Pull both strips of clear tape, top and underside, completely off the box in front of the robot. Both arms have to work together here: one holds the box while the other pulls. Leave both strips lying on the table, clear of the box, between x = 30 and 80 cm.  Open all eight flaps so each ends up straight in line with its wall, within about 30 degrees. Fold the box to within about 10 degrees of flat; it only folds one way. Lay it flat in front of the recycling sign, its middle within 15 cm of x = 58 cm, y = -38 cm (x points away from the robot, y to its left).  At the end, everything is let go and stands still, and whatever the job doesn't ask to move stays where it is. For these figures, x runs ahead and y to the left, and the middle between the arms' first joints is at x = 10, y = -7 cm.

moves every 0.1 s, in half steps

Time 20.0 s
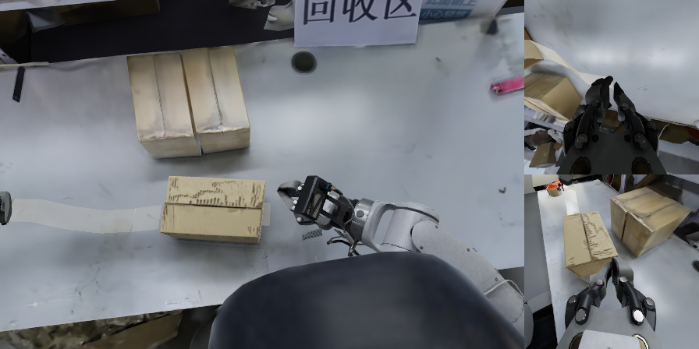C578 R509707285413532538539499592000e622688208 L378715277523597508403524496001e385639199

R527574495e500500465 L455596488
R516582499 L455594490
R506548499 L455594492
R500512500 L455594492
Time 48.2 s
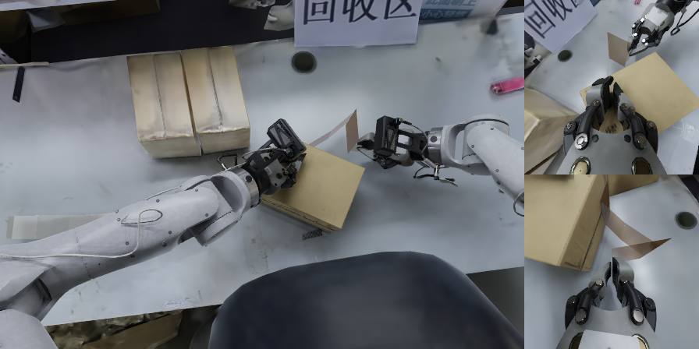C578 R553730313418555515518500598001e635656241 L524711306570549552559503419000e411658239

R515506509 L497512493
R515508509 L497512493
R515508509 L497512493
R513506508 L497512493
R510506504 L497512493
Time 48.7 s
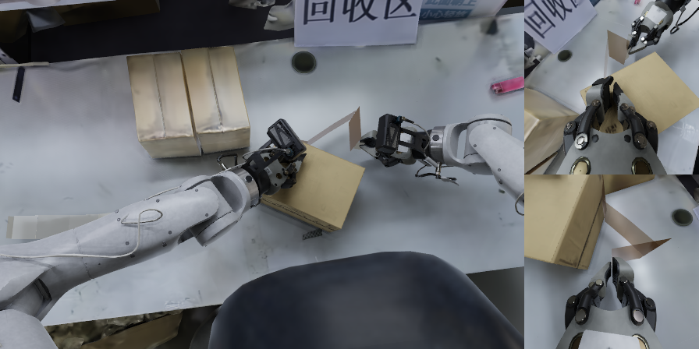C578 R555730314419556517520499598002e635656241 L524711306570549552559503419000e411658239

R502504498 L497512493
R502504498 L497512493
L497512493
L497512493
L497512493
L497512493
R539488499493512505500 L497512493
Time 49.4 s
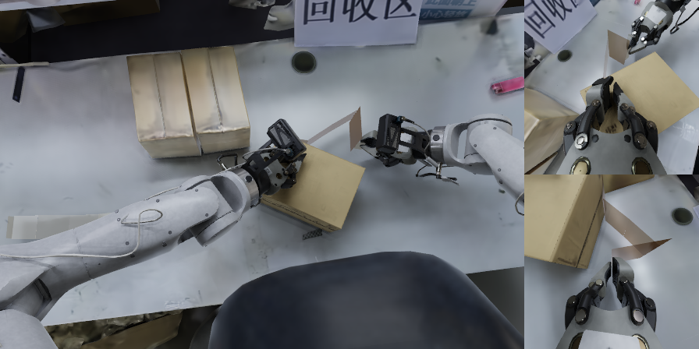C578 R556730314419556518522501598002e636655240 L524711306570549552559502419000e411658239

R579474499486524510500 L497512493
R603468501484532511500 L497512493
R599464501484532513500 L497512493
R594464496484530513499 L497512493
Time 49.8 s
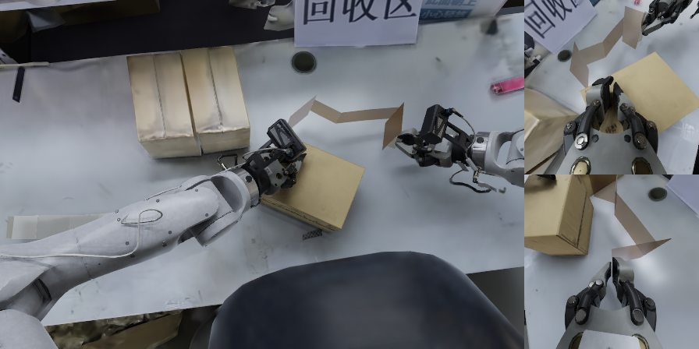C578 R576724315419552529542515590002e642649231 L524711306570549552559502419000e411658239

R590464497486530512500 L497512493
R581466491479536517500 L497512493
R571466486469544525500 L497512493
R562468480465546528500 L497512493
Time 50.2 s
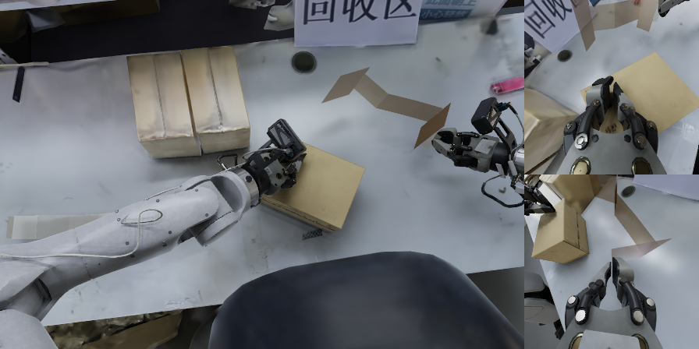C578 R592717313423547542561538570001e646641222 L524711306570549552559502419000e411658239

R556470479465548528500 L497512493
R552468479467548529500 L497512493
R553468477467548529500 L497512493
R553468477465548528500 L497512493
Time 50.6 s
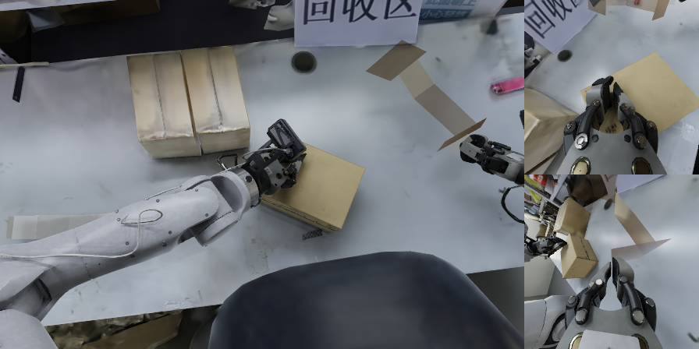C578 R604711310431544557568566532001e648633213 L524711306570549552559502419000e411658239

R553468477464548530500 L497512493
R553468477466548531500 L498496486
R553472477465548528500e494440466 L498482475
R548480478465548528500e493442472 L501486460
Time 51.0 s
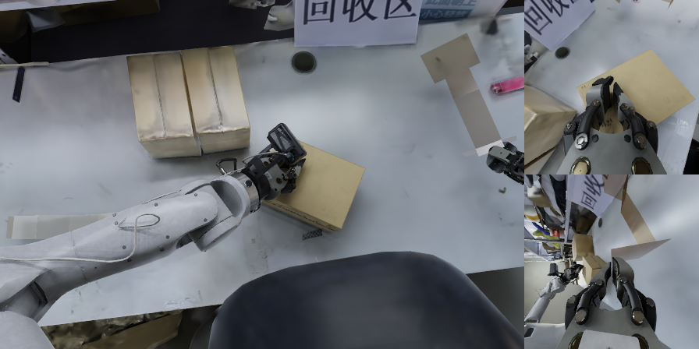C578 R615706306444547568555583489001e647623204 L523710302569551551559502419000e410657239

R547490476465548528500 L504492452
R545500475467548517500 L504512464
R545506475467546503500 L502522486
R539510476465544500500 L500514500
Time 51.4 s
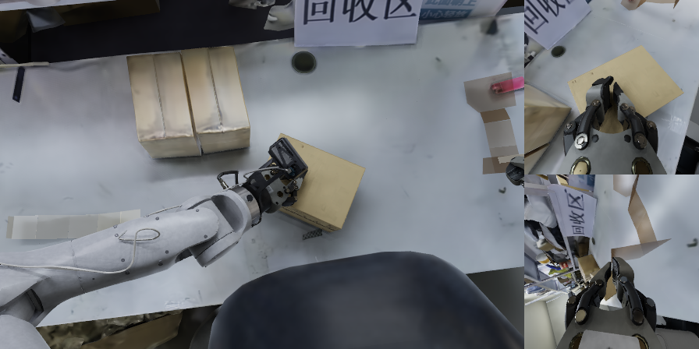C578 R626708300465561571536579450001e645614199 L524711297570550551558502419000e408658237

R536516478466544498500 L498510500e501512494
R536522480468544499500 L496510499e499510494
R532526479468544499500 L496510499
R530534481468544499500 L496510499
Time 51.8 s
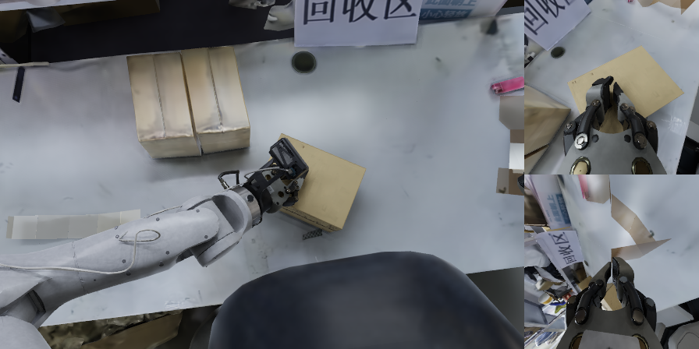C578 R636714295489579561515562423001e645611198 L524711297570550551558502419000e409659236

R523538484468544499500 L496510499
R507554493482524501500 L494510499
R493564503e509528540 L494510499
R496582497e511534544 L494510499
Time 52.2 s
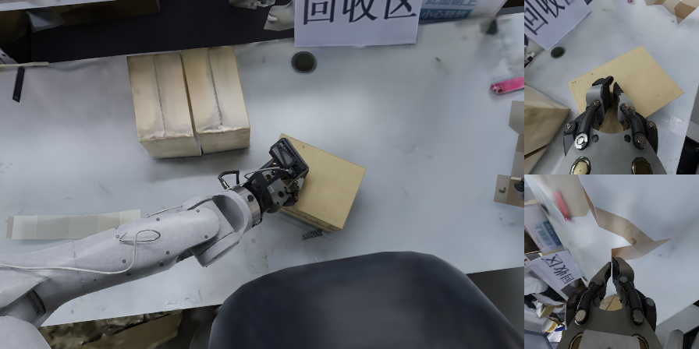C578 R639725293498585553503553415001e646616202 L524711297570550551558502419000e409659236

R495588495 L494510499
R492556497498498500532 L494510499
R488530488496498501531 L494510499
R490514490496500501521 L494510499
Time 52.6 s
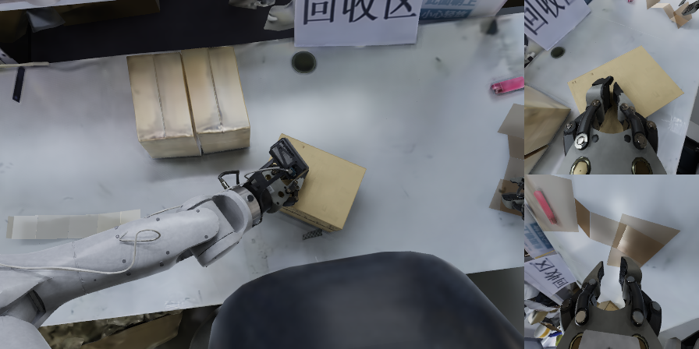C578 R639734292498585552504552415028e647621207 L524711297570550551558502419000e409659236

R493500503500500502505 L494510499
R493500503 L494510499
R495498503 L494510499
R497498504 L494510499
L494510499
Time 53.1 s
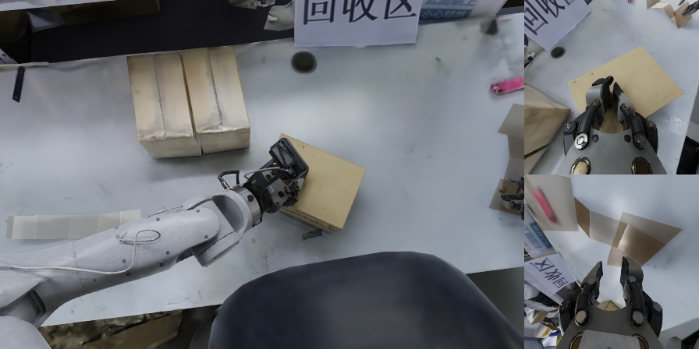C578 R639734293498585552504552415032e647620207 L524711297570550551558502419000e409659236

L494510499
L494510499
L494510499
L494510499
L494510499
L494510499
L494510499
L494510499
L494510499
L494510499
L494510499
L494510499
R496462475 L494510499
R494426450 L494510499
R472434451519480485500 L494510499
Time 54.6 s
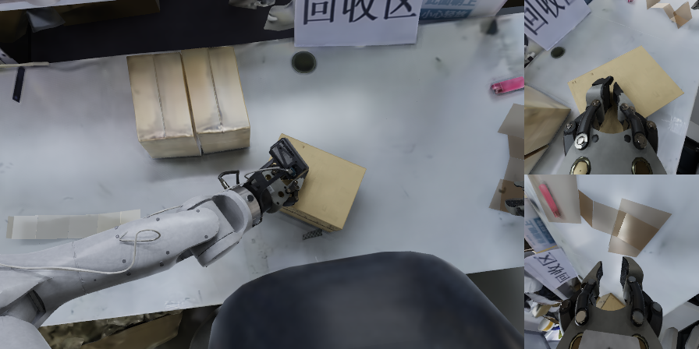C578 R637725288497583555508555417032e646613203 L524711297570550551558502419000e409659236

R444462460535458472500 L494510499
R410496454536446468492 L487510502
R404506457538444466492 L479510506
R394512457538444468490 L470508511
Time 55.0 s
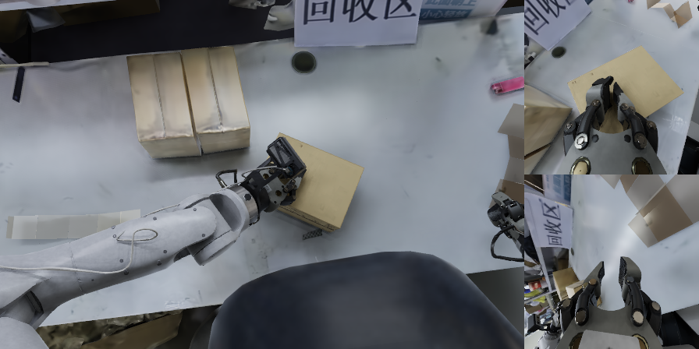C578 R620721283491564576552569449025e645611203 L523711298570549551558502418000e408659236

R393514459538444468494e514546547 L467508513
R393512461540442468492e515558545 L478508508
R393514459538442468495 L487508504
R399516462538442466493 L491508503
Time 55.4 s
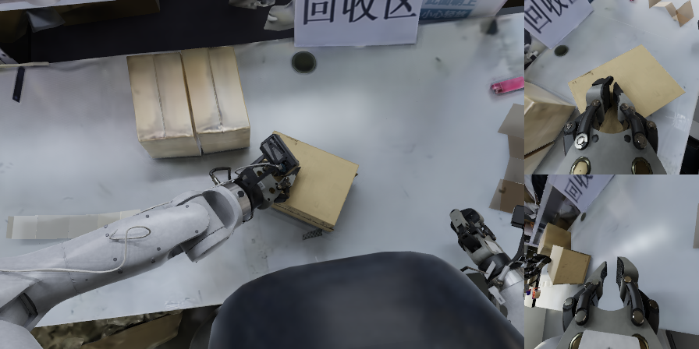C578 R598721277469543585581559500016e647622210 L520711299570550551558502418000e406658235

R398512466540442466495 L491508503
R400510467542442467494 L491508503
R400510467542444467500 L491508503
R402510469542444467500 L491508503
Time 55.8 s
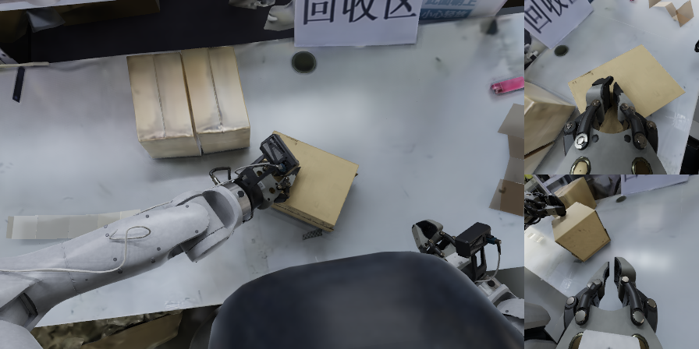C578 R576722270442528577582528551008e648634214 L520711299570550551558502418000e406658235

R400508471542442467500 L491508503
R405514488533454473493 L491508503
R408518505523468482493 L491508503
R407524523514484492500 L491508503
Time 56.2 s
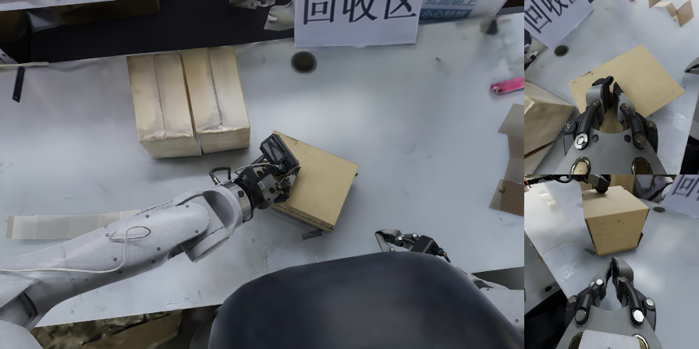C578 R557726268427526563565500576000e647644216 L520711299570550551558502418000e406658235

R408532537504496501500 L491508503
R441518522 L491508503
R476502508e494522497 L491508503
Re500506490 L491508503
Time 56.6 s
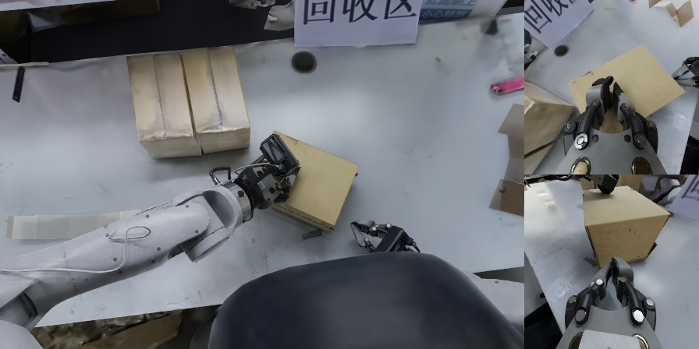C578 R548729273426524563564499577000e644653219 L520711299570550551558502418000e406658235

R501504496 L491508503
R501504494 L491508503
R501502496 L491508503
L491508503
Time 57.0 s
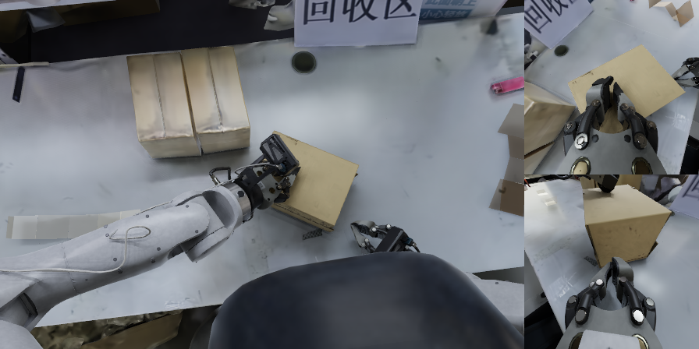C578 R548729272426525562564500577000e644653218 L520711299570550551558502418000e406658235

L491508503
L491508503
L491508503
L491508503
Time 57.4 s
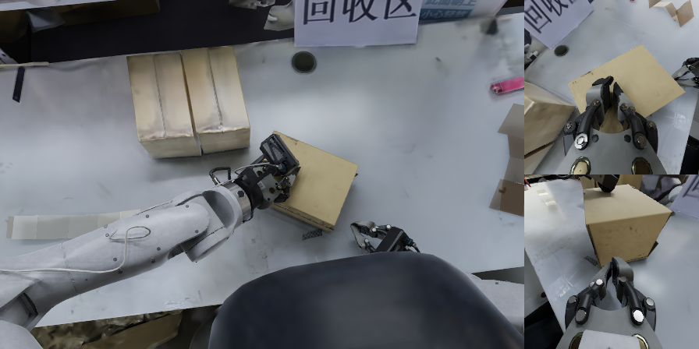C578 R548729272426525562564500577000e644654218 L520711299570550551558502418000e406658235

L491508503
L491508503
R489504502 L491508503
R479510506 L491508503
R472510509 L491510503
R474508512 L491510503
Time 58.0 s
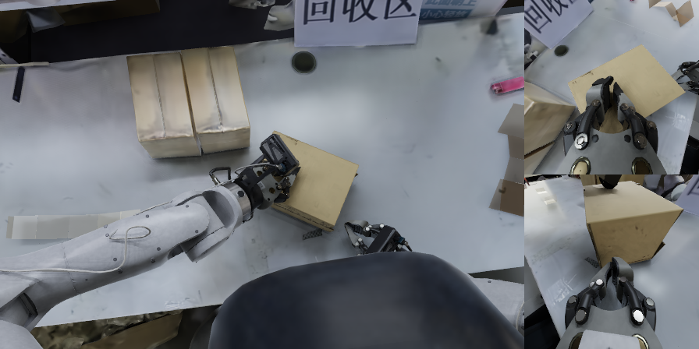C578 R544731273426525562564500577000e643657219 L520711299570550551558502418000e406658235

R474504508 L491510503
R475502506 L491508503
R479500492 L491508503
R483498481 L491510503
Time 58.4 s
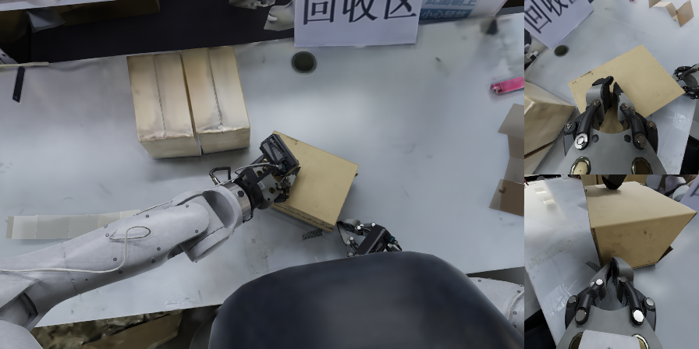C578 R541732273426525562564499577000e642660219 L520711299570550551558502418000e406658235

R487500480 L491510503
R486500477 L492508501
R484498473 L492510501
R486500475 L492510501
